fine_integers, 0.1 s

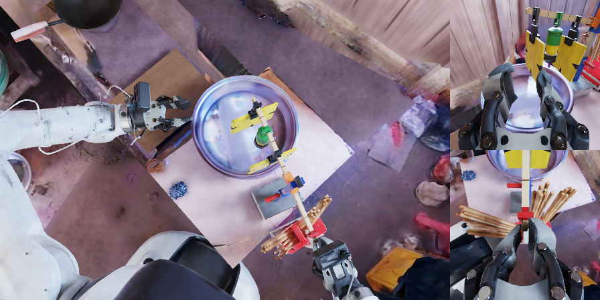R 333 -205 265, 47 67 -58, 82 -57 0, 9. L 459 247 262, 59 -80 9, -80 -59 0, 29. Camera 236 -1 1176, 19 12 -97, 51 -86 0
33314,-20517,26472,-21871,-11462,-11311,895,45920,24748,26169,15732,-7920,17200,2932

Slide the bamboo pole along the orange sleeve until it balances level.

33706,-19977,26656,-21831,-11460,-11338,0,45930,24749,26183,15732,-7921,17201,3022
